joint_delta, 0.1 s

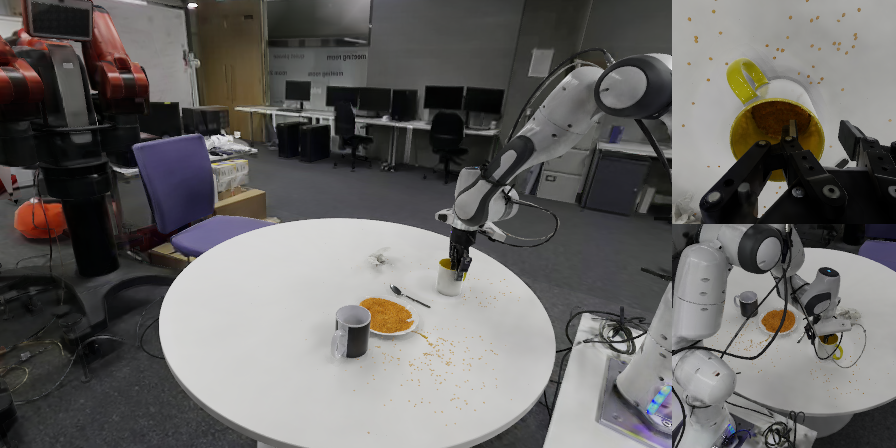R joints -11 22 -7 -131 6 153 -62, 503 -160 82, 0 1 -100, -64 77 0, 46. Camera 176 876 659, 57 -73 -38, -78 -63 3

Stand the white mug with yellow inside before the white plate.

R500500500500500500500496
